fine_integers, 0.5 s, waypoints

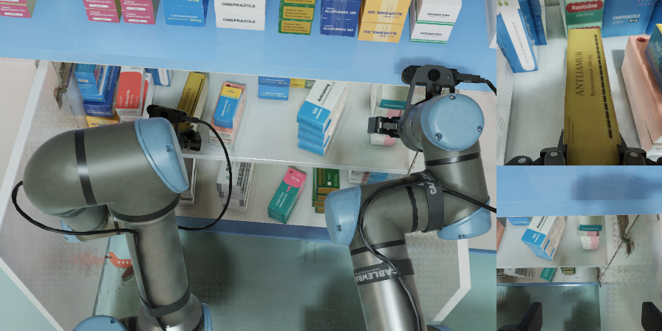R 372 -292 791, 50 0 -87, -1 -100 0, 87. L 556 159 427, 73 -13 -67, -17 -99 0, 38. Camera -280 -70 1839, 47 4 -88, 9 -100 0
37178,-29211,79114,-30344,159,-8109,8731,55649,15875,42656,27936,-2406,12477,3834

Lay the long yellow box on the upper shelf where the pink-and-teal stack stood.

37180,-29212,79116,-30344,158,-8109,8736,55658,15878,42654,27921,-2431,12481,6382
